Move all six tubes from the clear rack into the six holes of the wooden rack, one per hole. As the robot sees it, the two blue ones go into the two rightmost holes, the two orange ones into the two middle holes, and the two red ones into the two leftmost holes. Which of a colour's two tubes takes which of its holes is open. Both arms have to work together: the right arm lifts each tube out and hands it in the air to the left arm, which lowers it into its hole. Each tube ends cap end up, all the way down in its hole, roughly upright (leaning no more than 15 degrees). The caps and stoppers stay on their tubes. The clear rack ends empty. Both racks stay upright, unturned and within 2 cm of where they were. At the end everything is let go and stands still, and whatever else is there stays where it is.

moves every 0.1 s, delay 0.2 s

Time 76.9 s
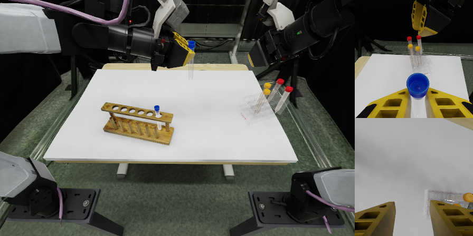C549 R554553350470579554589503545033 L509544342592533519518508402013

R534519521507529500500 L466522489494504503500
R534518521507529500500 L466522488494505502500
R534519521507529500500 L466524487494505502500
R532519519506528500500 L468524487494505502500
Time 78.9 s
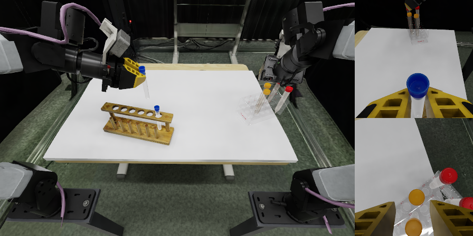C549 R577575363516577562596502473033 L480558340591538516516503401013

R505503500 L498506491495503499500
R504502500 L499505493495502500500
R503499501 L500504495496501500500
R501498501 L500502497
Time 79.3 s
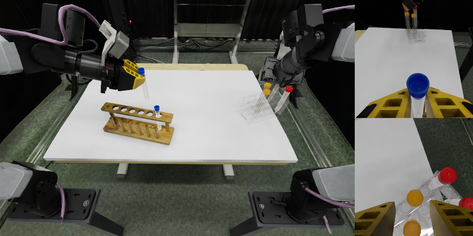C549 R578576363517577562596502472033 L480559339591538514515501401013

R501498500
hold
hold
hold
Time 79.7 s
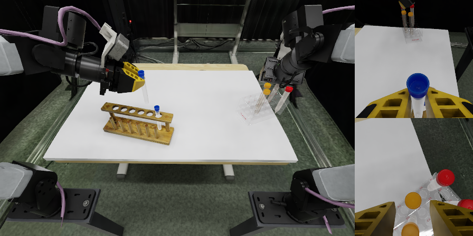C549 R578576363518576563596501471033 L480560337591538512514498401013

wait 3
R501502502 L501507502501500499500
R502505505 L501514503502500499500
R502512508499500499500 L501523504
R501518510 L501527505503500499500
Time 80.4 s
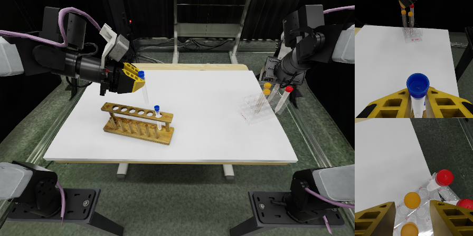C549 R579576363518575563596502471033 L480561337591538512514498401013

R500522509 L502526506503500499500
R500523506 L502524506503500499500
R500514505 L502522508504500498500
R500507505 L503523508504500498500
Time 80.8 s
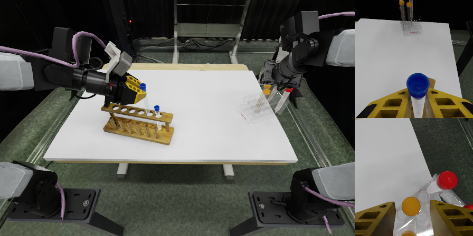C549 R579580364519576563595501470033 L479570336591539512514497401013

R500504505500499500495 L502529507503500498500
R500505504 L502531507503500498500
R499506503 L501531505502500499500
R498506502 L501530504501500499500
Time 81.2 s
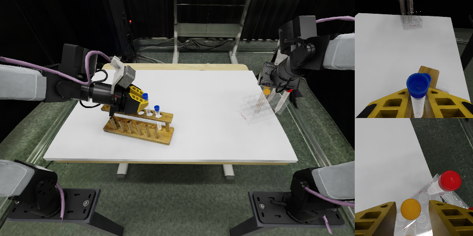C549 R580581365519575563595501470030 L479579337592538512514497401013

R498506502498499500486 L501518505
R498504501499499500486 L501508505
R499496499498499500492 L501501505
R499489496497499500495 L501501504
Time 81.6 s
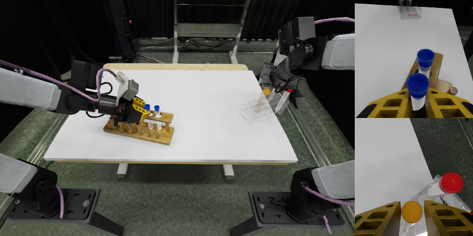C549 R580582366519575563595501470021 L479588336592539511514496401013

R499480496497499500495 L500502503501500500518
R498471498497499500495 L500501502500500500518
R497465499498497500505 L495498501500500500522
R496464498499494500500 L491495501500500500511
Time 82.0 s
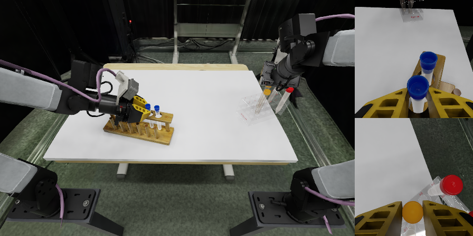C549 R580580365519576562596500471020 L480588337592538512514498401023

R495465497499488501500 L490486501500500500506
R494465496499483501500 L493475501
R493458495500478501500 L505464504
R491453494501475501500 L516458508
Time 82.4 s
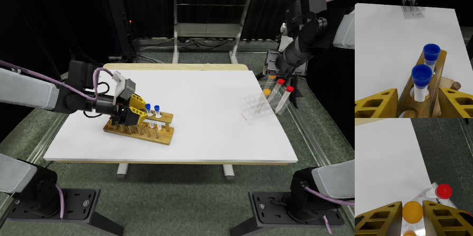C549 R579571367516577561597499476020 L477587337591538513516496401039

R480454491501472501500 L527460509500501501495
R469458488501471502500 L535463509499500501495
R461467484500470502500 L536467512499498502500
R458472483500471502500 L535471515498496502500
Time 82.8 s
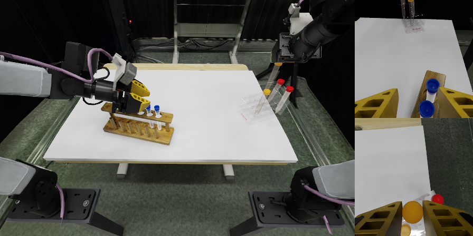C549 R579560367503577564600499496020 L482575339593536511512499401037

R464477484500476502500 L526481515497495503500
R464477484501477502500 L526483516497495503500
R463475484501477502500 L528481516498495503500
R467477485501480502500 L526482514499496502500
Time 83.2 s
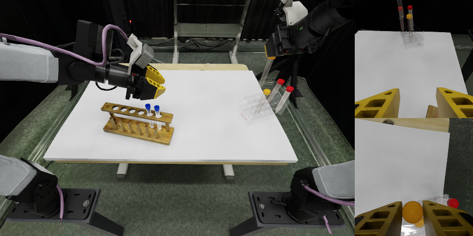C549 R569554365487578562598499521020 L493566342593536510511499401035

R466475485501478502500 L529479514500496502500
R465478485500477502500 L530479515500496502500
R469481486500480502500 L527482514500496502500
R466483486499479502500 L528481514500496502500
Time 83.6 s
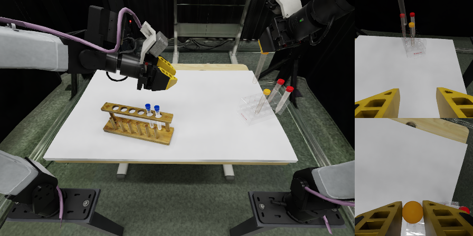C549 R561549362476577559592499539020 L502560344593536510511498401035

R465484484498477502500 L530480514499496502500
R468485486498480502500 L527482513500497502500
R467483484498478503500 L529479513500497502500
R466483482498478503500 L528480512500496502500
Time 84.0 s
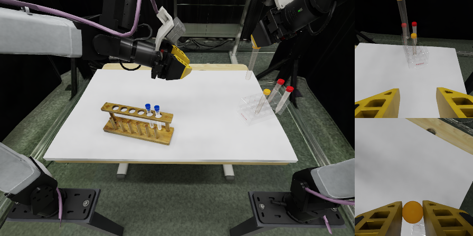C549 R552544360465577554583498556019 L511554347593537510511498401035

R469484484498480503500 L526482512500496502500
R469485483498480502500 L522484509500496502500
R472486483497481502500 L517488509499496503500
R474486484498482502500 L515488509499497503500
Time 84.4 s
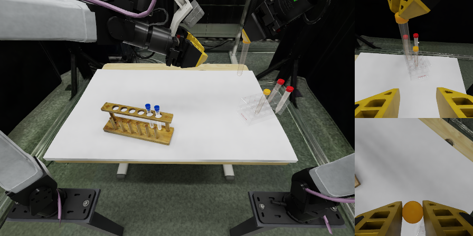C549 R544540358456577546571498570019 L520547349593536510511499401035

R477488485498485503500 L513490508500497502500
R475487485498484503500 L512490506500497502500
R472483487498483503500 L513488505500497502500
R476485489499486503500 L511490505
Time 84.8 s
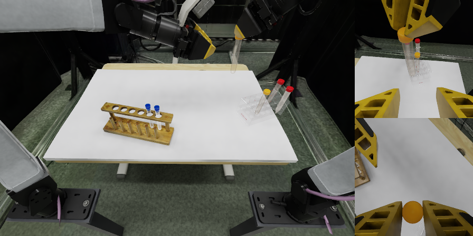C549 R538537357450577540560498580019 L524544351592537510512498401035

R485491488498491503500 L507493505
R493496487497495502500 L503499504500497502500
R494496488497496503500 L503500505
R494495490497497503500 L503499505
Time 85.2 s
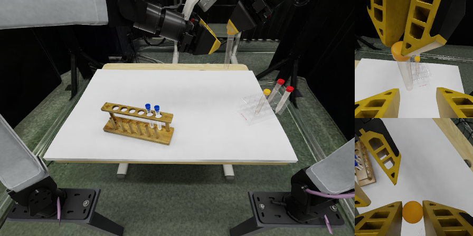C549 R533534357446577535551497586019 L526541351592537510512498401035

R494495490498497503500 L504498505
R495495492498498503500 L503497504
R496497494 L502498502
R498497496
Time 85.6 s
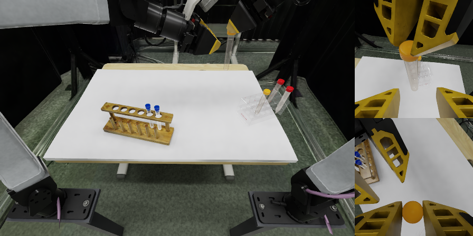C549 R532534355445577533550499587019 L527541352592539511513498401035

R499497498
R500498499
hold
hold
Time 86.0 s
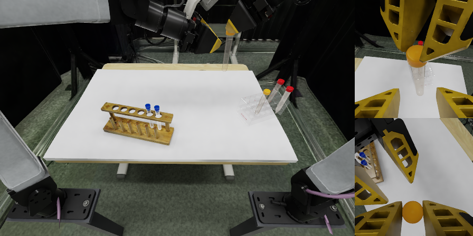C549 R531533354443576531549501587019 L527541352591539513514498401035

hold
L504500500500501499500
L508501500499501498500
L515502501498501495495
L521501501496501492495
L521498502498501493500
L519496502499501494500
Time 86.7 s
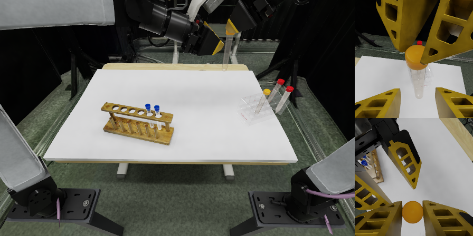C549 R531533354443576531549501587019 L529543353592539512514496401032

L512493501501501495500
L507490501502500496500
L503490501502500496493
L501491501502500497493
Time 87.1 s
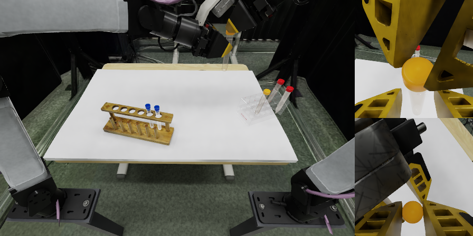C549 R531533354443576531549501587019 L535544353593536510514492401031

L501493502502500498482
L501494501502500498485
R500499501501500499514 L501494501502500498492
R500499501500500499506 L500495501502500498495
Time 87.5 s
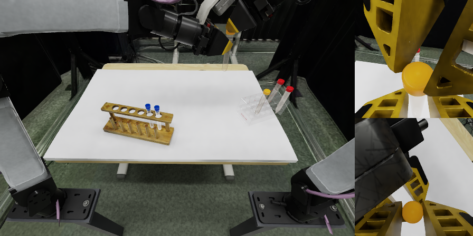C549 R531533354443576531549501587019 L535543353593535510514492401017

R506499499 L500495501501500498495
R512499497 L500497500500500499495
R523506496 L491500498500500500505
R531511495 L483502496
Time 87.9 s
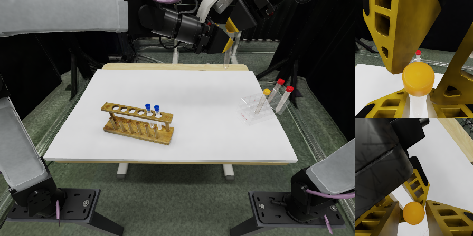C549 R532532354443576532549501587026 L536542353594533511514494401015

R536521494499499500509 L470504492
R539529497499499499509 L458504488500501502500
R527526498499497500505 L460497490
R522524500501496500500 L459496488503502500500
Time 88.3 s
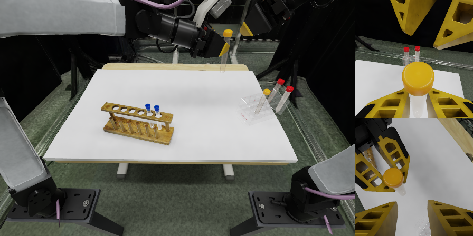C549 R542535353444576533552501585031 L532545352593535511514492401015

R520523502502495501500 L458503485502503501500
R522525501502496501500 L455511483501503502500
R524526502502497501500 L453512485501502502500
R523527502502496501500 L453513483501503502500
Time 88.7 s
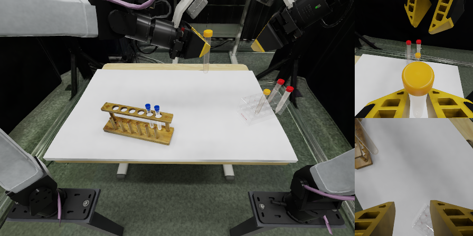C549 R551544353445577532553502585034 L519544351593534513515494401015

R521526502503496502500 L454513482501503502500
R521527502503496502500 L455515481500503502500
R521528502502496502500 L455518481500504503500
R521528502502496501500 L456519480499504503500
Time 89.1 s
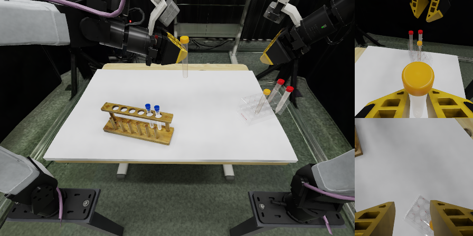C549 R560553353446577533553502585034 L505547349593535515517496401015

R520529502502497502500 L456521480499504503500
R520533502500497502500 L457522478498504502500
R519534502499497502500 L460522478498505502500
R513526503499497502500 L471517480498505502500
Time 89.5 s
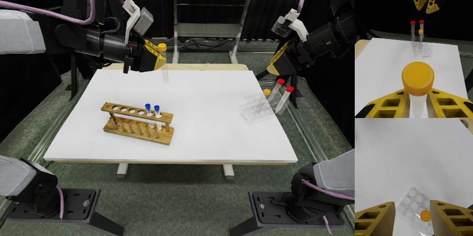C549 R567560354446577535553499585034 L492551347592536516518499402015

R509524502499497503500 L476516480498505501500
R507522501499497503500 L479515480497505501500
R507523500498498504500 L478515481497504501500
R506522499497498504500 L481513482497504501500
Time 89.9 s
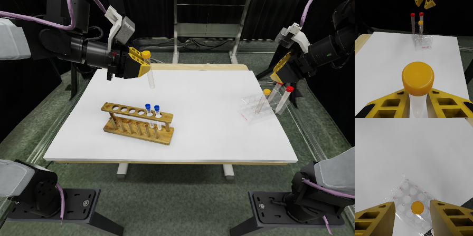C549 R573566355447577536553497585034 L482554345592537516517500402015

R504520499497498504500 L485513482496504501500
R503517498497498503500 L488512482496504500500
R502516498497498504500 L489511482496504500500
R502516497496499504500 L489511483496503500500
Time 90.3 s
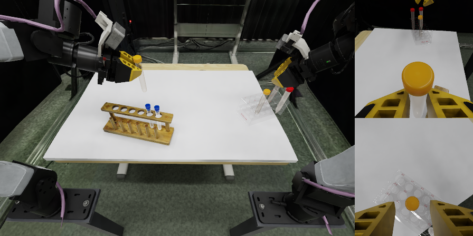C549 R575570355447577536552496585034 L477556344591538516517501401015

R502517497496499504500 L489510483496503500500
R502517496496499504500 L490509484495503499500
R500515496496499504500 L493508484495503499500
R499513496496499504500 L495507485495503499500
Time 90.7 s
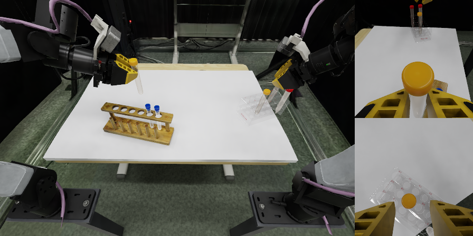C549 R577572356447577536552496585034 L474557343591539516516502401015

R498511496496499504500 L497507485495503499500
R498510496495499504500 L497507486495503499500
R498510496495499505500 L498506486495502499500
R498509495496499504500 L498506486495502499500
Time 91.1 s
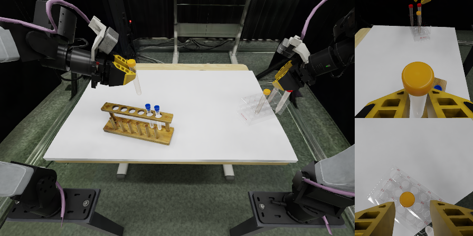C549 R577573356447576537552495585034 L473558343591539515516502401015

R498505495497499503500 L498505488496502499500
R497501496 L499502493497501499500
R498499498 L499501497
hold
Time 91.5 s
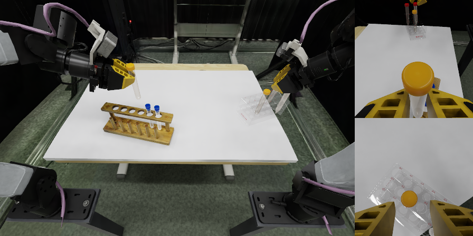C549 R577576355445576534552499586034 L473559340591538513514499401015

hold
hold
hold
hold
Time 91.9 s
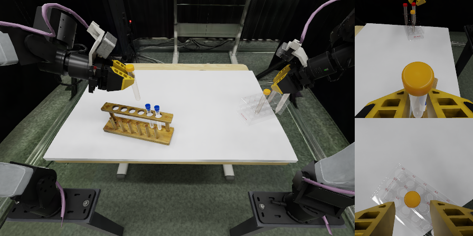C549 R577576355444576533551500586034 L473559339592538512514497401015

R497503503 L500508502502500501500
R495505504 L499516503503500502500
R493512505 L499526503503500502500
R491518505 L500531505503500501500
R493520505 L500530507503499501500
R496519506 L500528508503499501500
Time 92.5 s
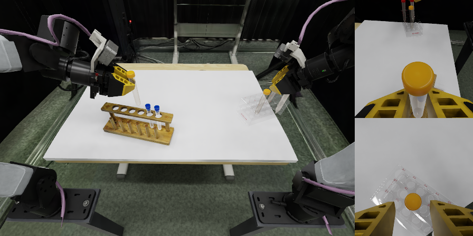C549 R575577355443576533551501586034 L472565338592539511513497401015

R499512506 L501525510504499500500
R500507505 L501525510505499500500
R500503504500501499495 L501530510504499501500
R500503503500500499495 L500533509503499501500
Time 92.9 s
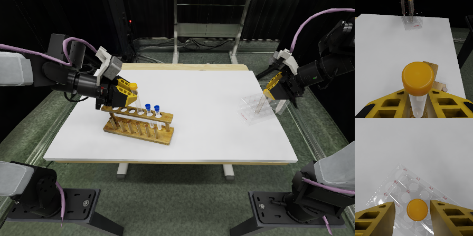C549 R574582355443575532551502586034 L472574338592539511513497401015

R500502502 L500534507502499501500
R500502502 L500535505501499501500
R500501502500500499485 L500523505
R500501502500501499485 L500512506
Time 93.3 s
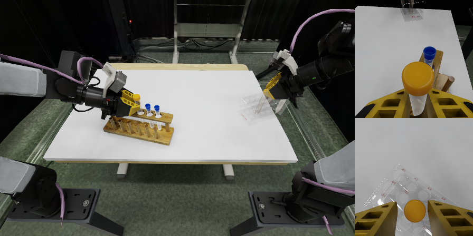C549 R574583356443575533551501586030 L472584338591539511513496401015

R500493499499501500492 L500504507503499501500
R500486497498501500495 L500502506
R500478496498500500495 L500502505501499501516
R501470497499500500495 L500502505501499501516
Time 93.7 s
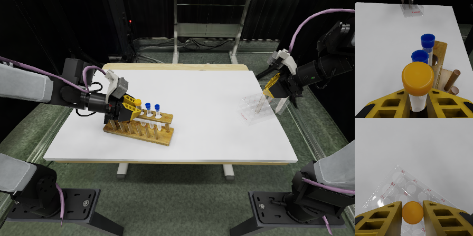C549 R573582356443575533551501586020 L472588338591539511513497401015

R501467497499500499505 L497494504501499501521
R500466496 L494486503500499501511
R500468495 L505475505500500501506
R500471494 L518464507
